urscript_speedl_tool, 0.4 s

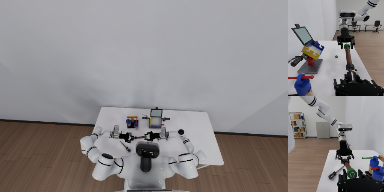R 20 1071 370, -95 32 3, 3 1 100, 37. L -116 1119 374, 91 42 -2, -2 2 -100, 26. Camera 1281, 0 78 63, 100 0 0

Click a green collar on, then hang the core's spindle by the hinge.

speedl(in_tool([0.009, -0.021, -0.141, 0.01, 0.00, 0.00]), a=5) # right
rq_move(90) # right
speedl(in_tool([0.000, 0.000, 0.000, 0.00, 0.00, 0.00]), a=5) # left
rq_move(255) # left
